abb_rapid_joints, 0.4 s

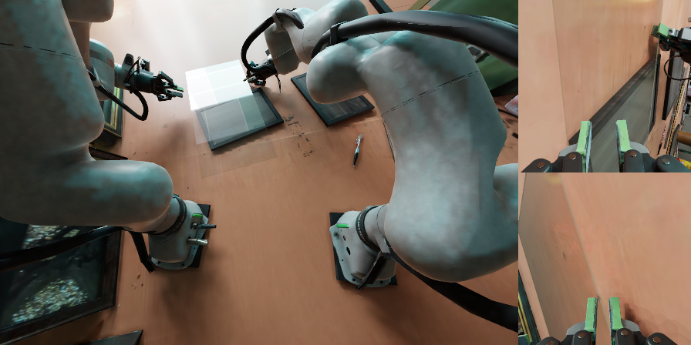R joints 24 70 -2 -58 78 133 -20, 735 150 22, 13 81 -56, -10 -56 -83, 15. L joints 4 41 33 -108 -75 95 58, 563 442 82, 28 -79 -54, 23 -50 84, 26. Camera -61 6 600, 41 6 -91, 7 -100 -3
T_ROB_R: MoveAbsJ [24.3,70.3,-2.3,-57.7,78.4,133.5,-19.9], vmax, fine, tool0;
T_ROB_R: g_MoveTo 14.6;
T_ROB_L: MoveAbsJ [4.3,41.0,33.1,-108.0,-75.4,94.8,57.9], vmax, fine, tool0;
T_ROB_L: g_MoveTo 26.0;

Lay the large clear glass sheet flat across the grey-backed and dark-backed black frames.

T_ROB_R: MoveAbsJ [24.2,70.3,-2.3,-57.7,78.3,133.5,-19.7], vmax, fine, tool0;
T_ROB_R: g_MoveTo 0.0;
T_ROB_L: MoveAbsJ [0.3,30.5,35.5,-126.4,-74.3,102.0,66.4], vmax, fine, tool0;
